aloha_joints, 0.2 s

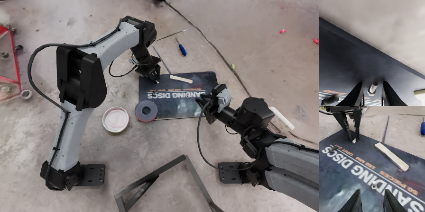R joints 22 69 5 41 -17 -7, 264 -152 86, 71 60 -37, 64 -77 -1, 24. L joints -27 148 130 -76 26 -72, 393 23 20, -26 -36 -90, 73 -68 7, 21. Camera 55 13 567, 35 -1 -94, -1 -100 1
[-0.476, 2.586, 2.277, -1.331, 0.455, -1.262, 0.21, 0.381, 1.204, 0.090, 0.716, -0.294, -0.117, 0.25]

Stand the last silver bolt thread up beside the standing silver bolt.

[-0.479, 2.586, 2.276, -1.334, 0.472, -1.261, 0.21, 0.381, 1.204, 0.090, 0.716, -0.294, -0.117, 0.25]
